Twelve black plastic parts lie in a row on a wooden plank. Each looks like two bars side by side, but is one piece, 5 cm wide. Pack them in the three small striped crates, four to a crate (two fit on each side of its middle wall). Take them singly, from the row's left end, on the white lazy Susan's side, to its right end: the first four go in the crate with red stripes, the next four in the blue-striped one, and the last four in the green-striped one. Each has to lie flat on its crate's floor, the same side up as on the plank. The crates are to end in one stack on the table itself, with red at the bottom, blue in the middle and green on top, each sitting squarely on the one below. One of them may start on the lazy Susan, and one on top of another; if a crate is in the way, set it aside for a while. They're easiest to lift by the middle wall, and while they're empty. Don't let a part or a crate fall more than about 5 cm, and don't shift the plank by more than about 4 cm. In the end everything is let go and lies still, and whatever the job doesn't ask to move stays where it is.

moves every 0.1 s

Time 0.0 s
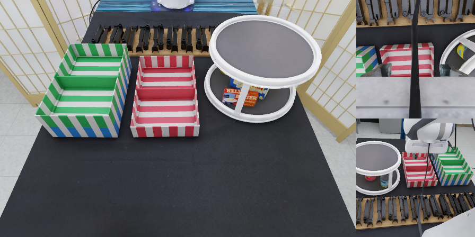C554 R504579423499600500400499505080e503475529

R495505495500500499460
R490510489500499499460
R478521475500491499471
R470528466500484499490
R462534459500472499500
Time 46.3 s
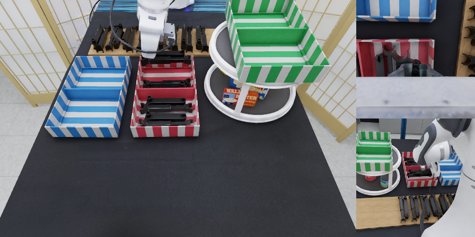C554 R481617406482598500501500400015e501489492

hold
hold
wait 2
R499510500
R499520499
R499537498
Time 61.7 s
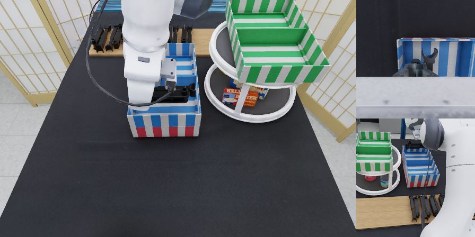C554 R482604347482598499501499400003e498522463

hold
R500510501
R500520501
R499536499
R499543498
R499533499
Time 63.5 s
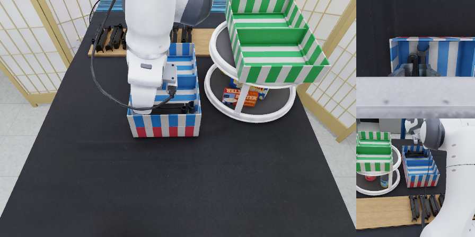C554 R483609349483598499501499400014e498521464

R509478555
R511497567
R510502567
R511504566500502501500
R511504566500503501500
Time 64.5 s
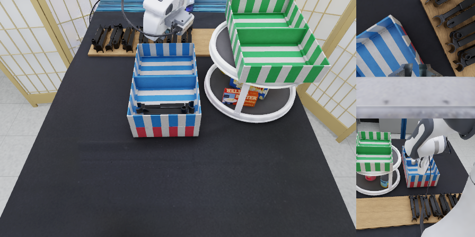C554 R495608418486598510445501417014e503482503

R513511565500541501500
R516515562499541501500
R519517560499540500500
R521520560499540499500
R521521558499540500500
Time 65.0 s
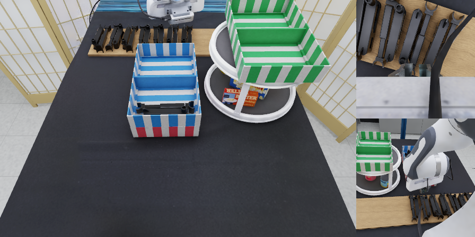C554 R504617450496598517402500480014e504478516

R522522554499529500500
R521521549500519500500
R515516533500510500500
R509511519
R504505506
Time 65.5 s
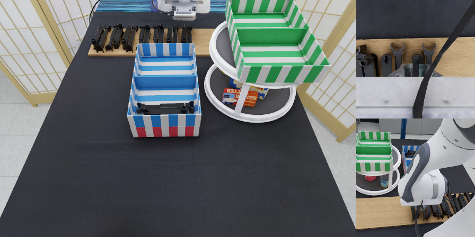C554 R512625468500598517400499504014e505477519

R501502502
hold
hold
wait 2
R500505503
R500509505
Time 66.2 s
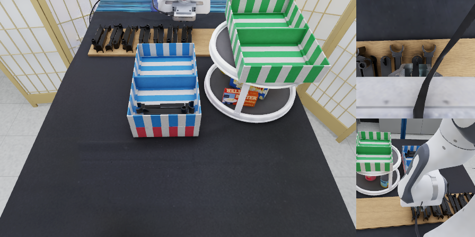C554 R512626469500598518400499504014e506477517

R500515503
R501518500
R501515499
R501511499
R501505499499500499485
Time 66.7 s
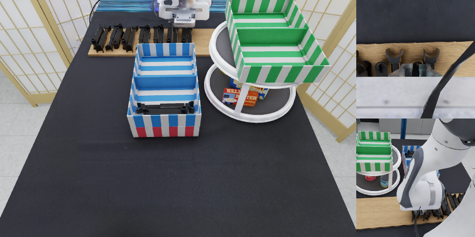C554 R512633469500598518400500504009e507480508

R501502499499500499485
hold
hold
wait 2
R499492500
R500484500
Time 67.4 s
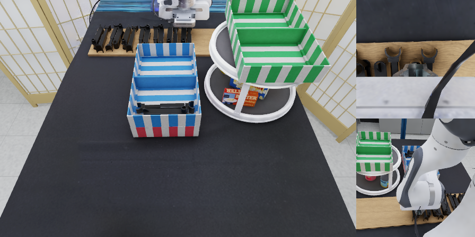C554 R512632469501599517400500504003e507480511

R499461499
R497446497
R491440483
R485446471
R478464452502496501497
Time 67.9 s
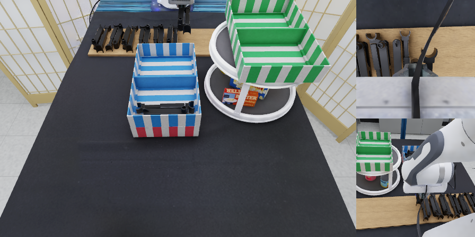C554 R508606459501599516400500503003e503475536

R475477444502492501497
R475490439502480501497
R475493438501469500497
R476494437501464500497
R476496438501462500497
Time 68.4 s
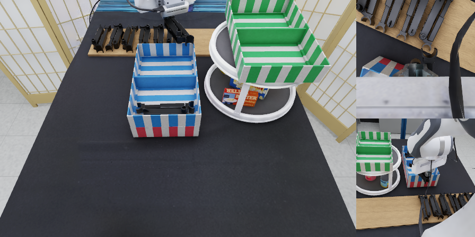C554 R495600427492599515411500454003e502478515

R480501436501461501497
R484504435501461501497
R486504434501462501497
R487503433500462500497
R488502433500462500497
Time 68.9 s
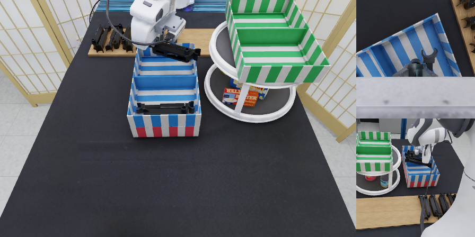C554 R488602397484599507459500409003e501488493

R489502433500463500497
R491502436501474500497
R491501440501484500497
R495499458501492501497
R497499473
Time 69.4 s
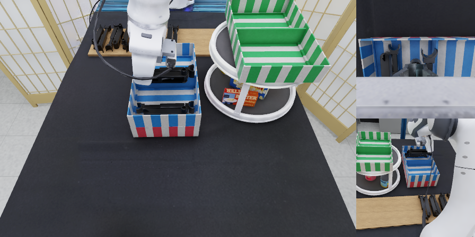C554 R482604365483599499501499400003e498504475

R499498491
R500498497
hold
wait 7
R499510500
R499520500
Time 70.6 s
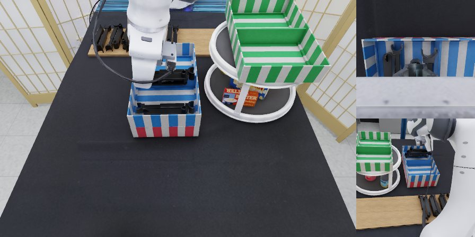C554 R482605364482598500501500400003e498506473

R499536499
R499543498
R500533498
R500519498
R500504498500500500514
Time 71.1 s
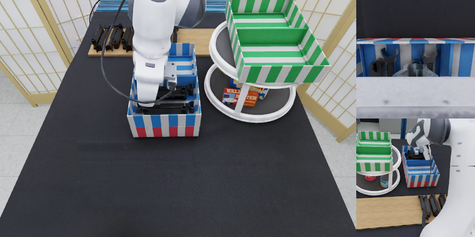C554 R482621364482598500501500400005e497513468

R499502498500500500512
R499502498500500500508
hold
hold
hold
R500493500
